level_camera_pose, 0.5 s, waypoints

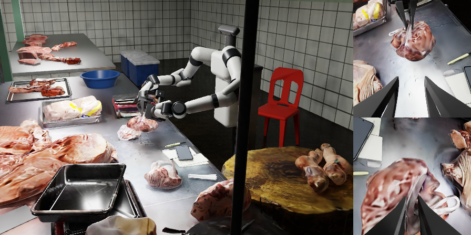R -183 644 1824, 7 69 -72, -89 -29 -36, 16. L -121 584 1624, -29 49 82, 94 31 15, 35. Camera 831, 0 34 94, 100 0 0
R454661706507569428411471464016 L470646656471549582594531515035

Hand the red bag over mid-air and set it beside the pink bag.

R454656688519567429422466447000 L461650671480547586594534503036
